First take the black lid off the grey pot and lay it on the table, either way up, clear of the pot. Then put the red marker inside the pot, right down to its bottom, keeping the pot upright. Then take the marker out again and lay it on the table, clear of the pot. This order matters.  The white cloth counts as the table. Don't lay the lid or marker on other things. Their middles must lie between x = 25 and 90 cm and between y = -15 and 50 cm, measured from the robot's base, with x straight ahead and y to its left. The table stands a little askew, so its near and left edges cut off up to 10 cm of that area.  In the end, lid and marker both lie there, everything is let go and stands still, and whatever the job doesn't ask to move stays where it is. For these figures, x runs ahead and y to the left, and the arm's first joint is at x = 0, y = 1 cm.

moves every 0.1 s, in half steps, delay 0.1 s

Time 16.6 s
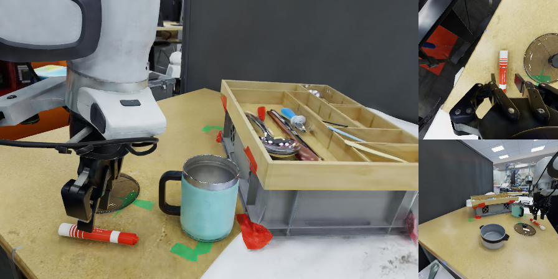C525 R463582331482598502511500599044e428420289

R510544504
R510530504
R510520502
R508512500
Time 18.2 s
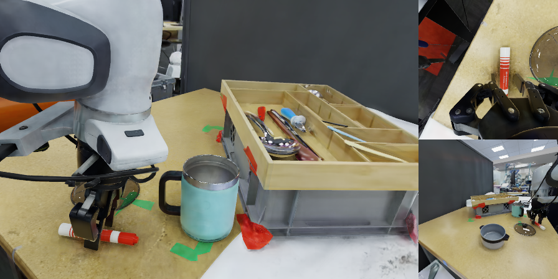C525 R464588331484599502512500599041e435425292

R498500498500500500460
R498500498500500500469
R498500498500500500479
R498498498500500500484
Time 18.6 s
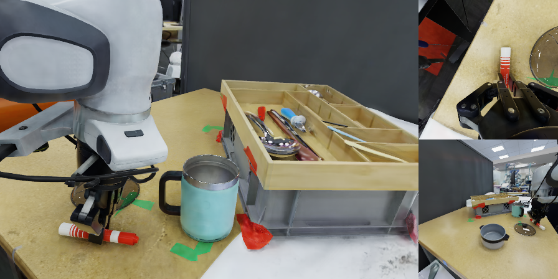C525 R464588331484599502512500599017e435424292

R498498498500500500484
R498498498500500500484
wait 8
R500486500
R500474500
R500458510500498498490
R500444520500498494490
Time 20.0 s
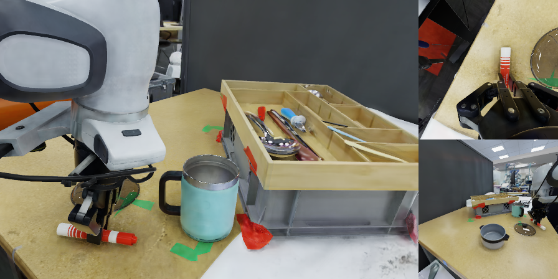C525 R464587331484599502511500599017e433423292

R494430554500496488490
R486422582498494482490
R477420618496492478490
R471422640496492478490
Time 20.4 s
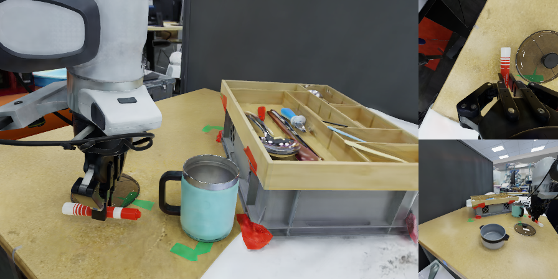C525 R462577344494600502508498600017e424419294

R475430642496494480490
R485438638496494482490
R497448624494496482490
R502456614494496484490
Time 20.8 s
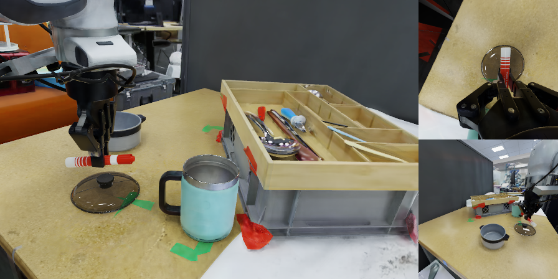C525 R457569362503600502504498600016e416417299

R503460618494496482490
R501460626496496482490
R497460644496496480490
R493464658496496480490
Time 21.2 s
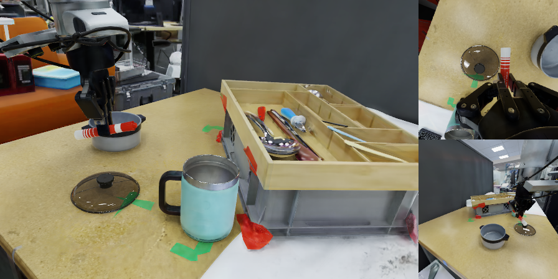C525 R455562379513599502501498600017e412417303

R495472662496494478490
R495480662496494478490
R501496642496496478490
R505508626496496480490
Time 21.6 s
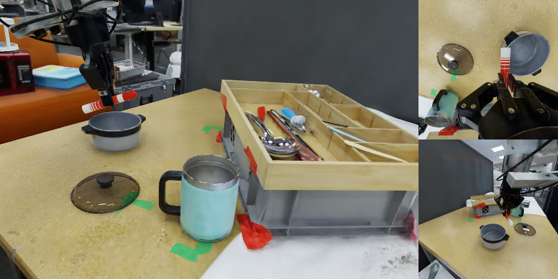C525 R451556401524597504496497600017e409420311

R510522592494498482490
R514530566494498484490
R518526542496500488490
R518518528496500492490
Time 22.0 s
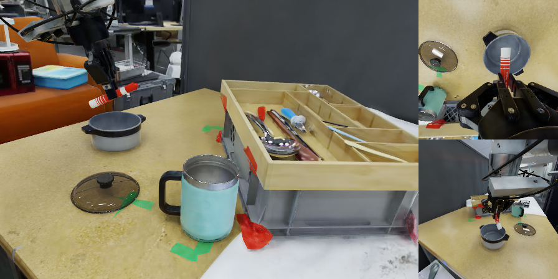C525 R450559410531595504494498600016e409424317

R516510522
R514504520
R510502518
R508502518
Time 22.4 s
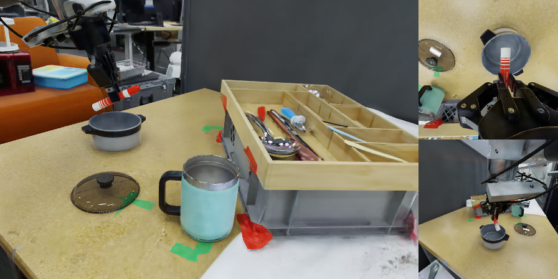C525 R451559411532595503494499600016e409426319

R506504514
R504504510
R504504506
hold
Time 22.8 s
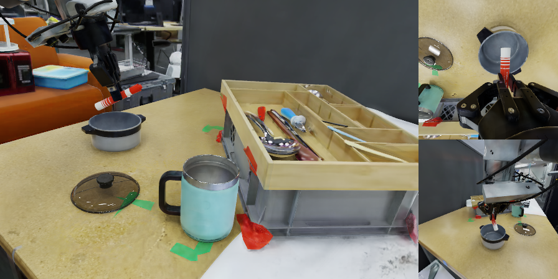C525 R452560413533594502494500600016e409427321

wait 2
R498498496
R498498496
R498498496
R498498496
R498498496
R498498496
R498498496
R498498496
R498498496
R498498496
R498498496
R498498496
R498498496
R498496498
R498496498
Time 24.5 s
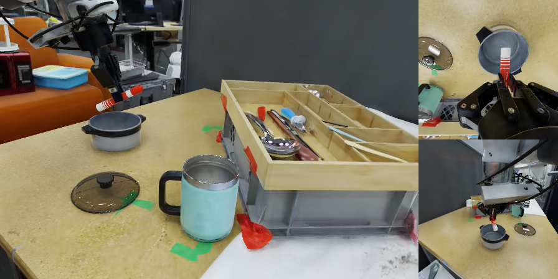C525 R452560413533594502494500600016e409427321

hold
hold
hold
hold
